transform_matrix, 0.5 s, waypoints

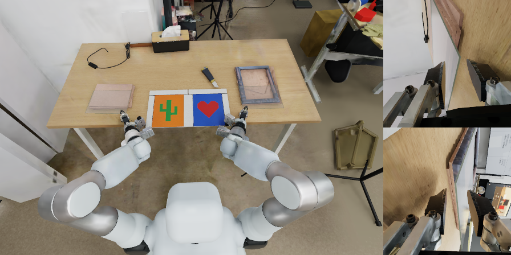R 554 -288 28, 87 -41 -27, 24 -12 96, 25. L 563 339 27, 86 43 -27, -24 -11 -96, 25. Camera -101 4 886, 55 -1 -84, -4 -100 -2
right matrix: 0.431 0.243 0.869 0.554 0.903 -0.115 -0.415 -0.288 -0.001 0.963 -0.269 0.028; gripper: 0.025
left matrix: 0.443 -0.240 0.864 0.563 -0.896 -0.115 0.428 0.339 -0.004 -0.964 -0.266 0.027; gripper: 0.025

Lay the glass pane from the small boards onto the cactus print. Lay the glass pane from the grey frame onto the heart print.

right matrix: 0.466 0.228 0.855 0.572 0.885 -0.120 -0.451 -0.296 0.000 0.966 -0.258 0.026; gripper: 0.000
left matrix: 0.477 -0.230 0.848 0.579 -0.879 -0.120 0.462 0.347 -0.005 -0.966 -0.259 0.026; gripper: 0.000
